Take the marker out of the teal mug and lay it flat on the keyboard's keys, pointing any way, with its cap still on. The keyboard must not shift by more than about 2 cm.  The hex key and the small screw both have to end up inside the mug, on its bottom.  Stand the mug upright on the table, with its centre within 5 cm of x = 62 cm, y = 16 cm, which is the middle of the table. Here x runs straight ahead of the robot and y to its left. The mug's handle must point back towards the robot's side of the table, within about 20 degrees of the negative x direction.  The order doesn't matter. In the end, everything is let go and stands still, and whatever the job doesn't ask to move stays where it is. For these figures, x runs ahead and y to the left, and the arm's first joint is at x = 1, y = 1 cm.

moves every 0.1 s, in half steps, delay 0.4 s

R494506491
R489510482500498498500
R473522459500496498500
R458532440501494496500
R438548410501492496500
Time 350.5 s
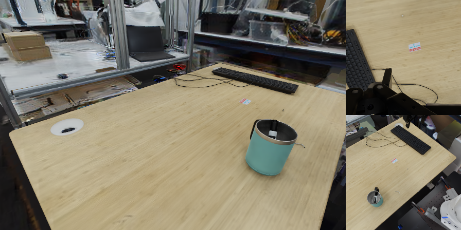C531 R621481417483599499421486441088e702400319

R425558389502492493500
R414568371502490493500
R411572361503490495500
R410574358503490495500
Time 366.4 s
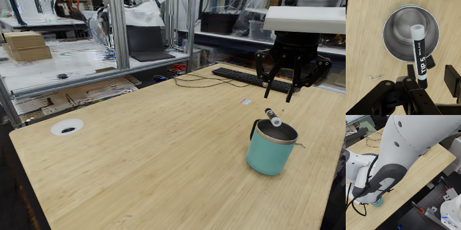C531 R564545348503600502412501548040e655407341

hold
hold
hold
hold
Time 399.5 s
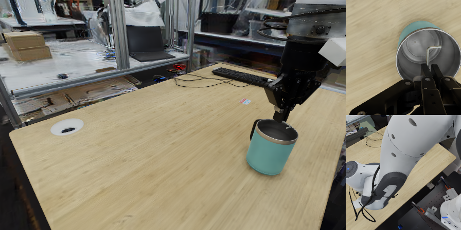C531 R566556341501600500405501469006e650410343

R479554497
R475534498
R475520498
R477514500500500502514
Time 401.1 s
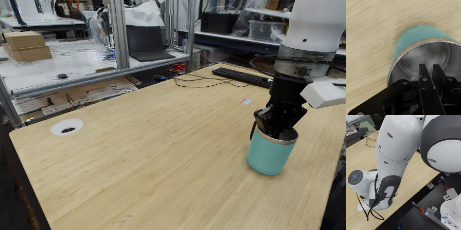C531 R564572341500600500405500469011e639418347

R502496501
R502496501
R502496501
R502496501
R502496501
R502496501
R502496501
R504496501
R504498501
R506500499
R506500499
R506500499
R506500499
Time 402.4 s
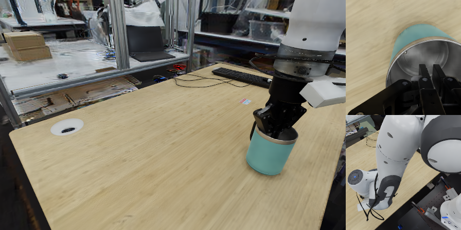C531 R564571341500600500405500469011e639418347

hold
hold
hold
hold
hold
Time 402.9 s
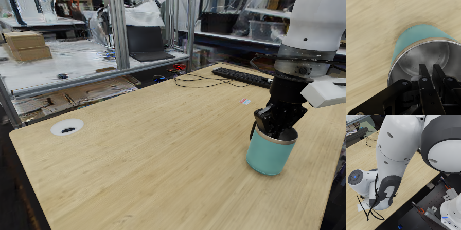C531 R564572341500600500405500468011e639418347

R498492500
R498482500
R500462500
R501444498498498499500
R504428493497486497500
R507418488497474497500
R508426483497456497525
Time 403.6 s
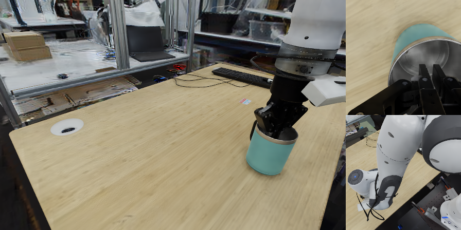C531 R564570341499600501405500468011e641416346

R509436477497440497525
R509460471497422497522
R506476466497410495512
R505492464497404495500
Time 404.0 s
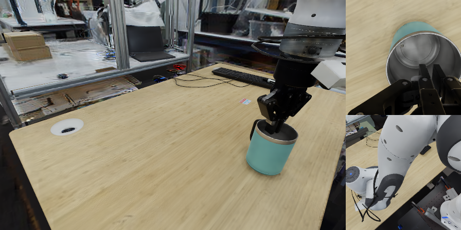C531 R563561340499600501407499462013e645413345

R501498465497402495500
R498508469497410497500
R496518474499420496500
R495534481497436497500
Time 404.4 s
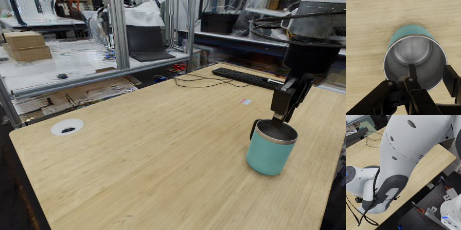C531 R563555336499600501427500431037e650410343

R494548485497450497500
R489558490495466497500
R483564492494478500500
R478558495494486500500
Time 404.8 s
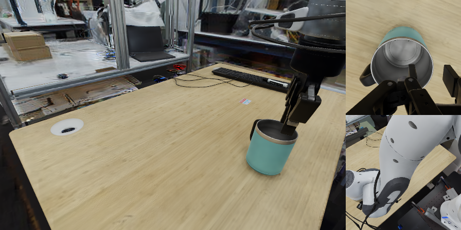C531 R564555331499600502462501408037e650410343

R474554496494492501500
R472540495494494501500
R472530495496496501500
R472520495
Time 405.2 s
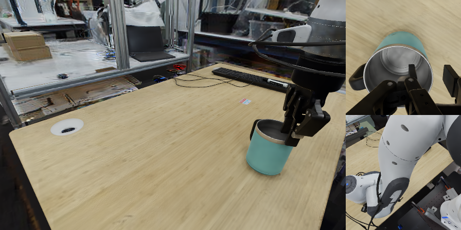C531 R566561330501600502476503403037e646412345

R472514495
R474510496
R476510496
R477510498
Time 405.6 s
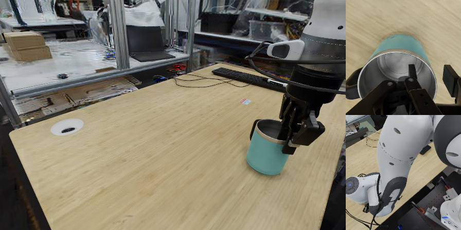C531 R566566330502600501479502402037e643415347

R481510497
R485510498
R491506498
hold
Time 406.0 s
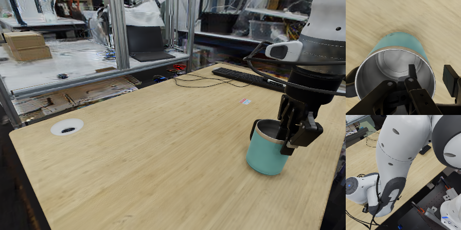C531 R565566330501600501479501402037e642416347

hold
R502496501
R504496501
R504496501
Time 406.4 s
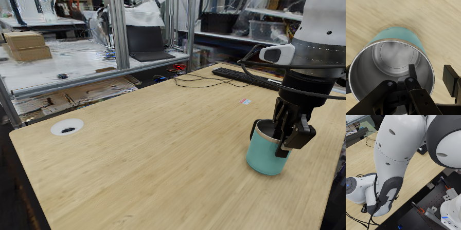C531 R563568329501600500479500402037e640417348

R504496501
R504496501
R504496501
R504496501
R504496501
R504496501
R504496501
R504496501
R504498501
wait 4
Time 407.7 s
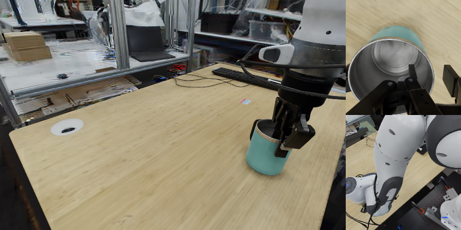C531 R562567329501600500479500402037e640418348

hold
R500500500498500500463
R500500500498500500463
R500500500498500500467
R500500500498500500477
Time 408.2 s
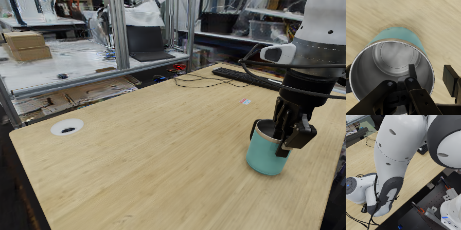C531 R563567329501600500479501402037e640417348

R500500500498502500488
R500500500500502500495
R500500500500502500495
R500500500500502500495
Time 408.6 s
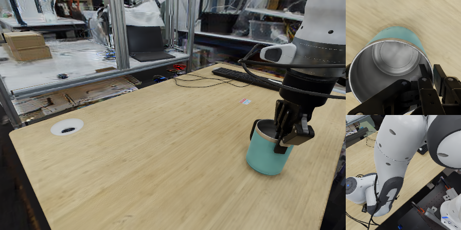C531 R563567329501600500480500402009e640417348

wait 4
R500496502
R499492502500504500495
R493484514500514500495
R488476526500524500495
R478468545500540500495
R470460561502554500495
R459460583504570499495
R453462599503582497495
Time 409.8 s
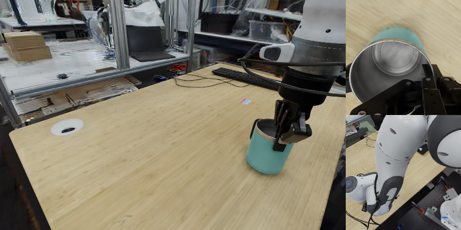C531 R563567331501600499477500403005e641417349

R451470609503592497495
R450478614503596495495
R455486617501598496495
R455492617500598494495
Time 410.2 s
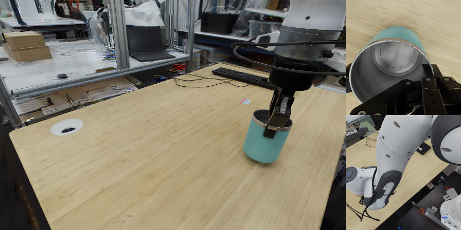C531 R559563340499600498451498413005e643416350

R457500616499598494495
R457506616499598494495
R461510615499598494495
R463512615497598495495
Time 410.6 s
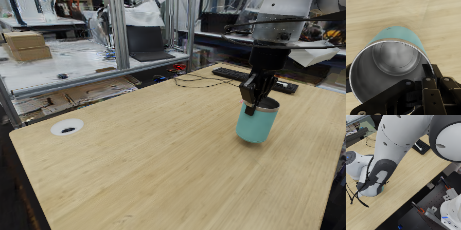C531 R554559358498600500416498445005e643416352

R467512614497598495495
R471510615497598495495
R476510616496598493495
R479510613496598493495
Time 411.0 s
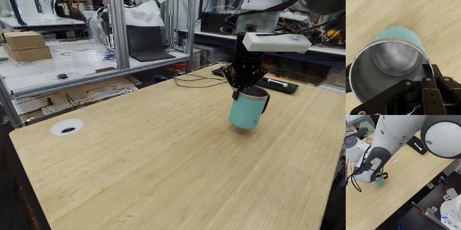C531 R551559378497600500400497492005e642419355

R482512608496596493495
R483514603497594495495
R485520586497582495495e458550513
R485526572497570495495e457552511
